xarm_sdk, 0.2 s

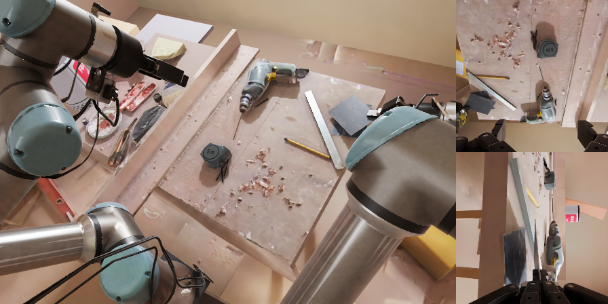R 691 -23 50, -10 96 -26, -3 26 97, 3. L 369 298 412, 48 1 -88, -1 100 0, 87. Camera 91 -192 846, 32 50 -81, 54 -80 -27
right.set_servo_cartesian([691.3, -23.0, 50.1, 105.0, 0.0, -174.0])
right.set_gripper_position(25)
left.set_servo_cartesian([368.6, 298.4, 411.5, 179.7, 28.5, -179.3])
left.set_gripper_position(849)

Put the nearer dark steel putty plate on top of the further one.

right.set_servo_cartesian([691.2, -22.0, 39.6, 105.7, 0.0, -174.0])
right.set_gripper_position(140)
